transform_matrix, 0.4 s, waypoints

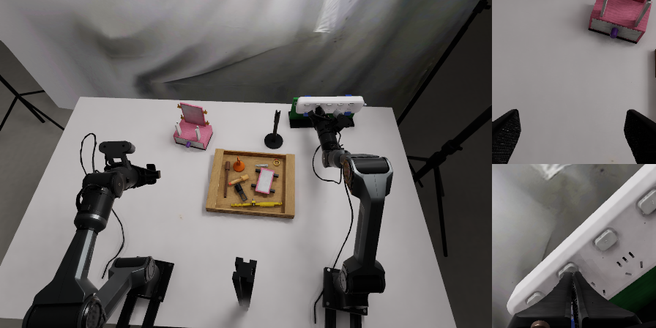R 600 -248 132, 99 11 -7, 3 -70 -71, 0. L 256 325 227, 62 6 -78, 10 -100 0, 84. Camera -119 -6 930, 51 2 -86, 5 -100 0
right matrix: 0.126 0.028 0.992 0.600 -0.705 -0.701 0.109 -0.248 0.698 -0.713 -0.069 0.132; gripper: 0.000
left matrix: 0.780 0.095 0.618 0.256 0.072 -0.995 0.062 0.325 0.621 -0.003 -0.784 0.227; gripper: 0.084

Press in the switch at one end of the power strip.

right matrix: 0.272 0.133 0.953 0.593 -0.426 -0.871 0.243 -0.238 0.863 -0.472 -0.180 0.134
left matrix: 0.781 0.095 0.618 0.256 0.072 -0.995 0.062 0.325 0.621 -0.004 -0.784 0.226
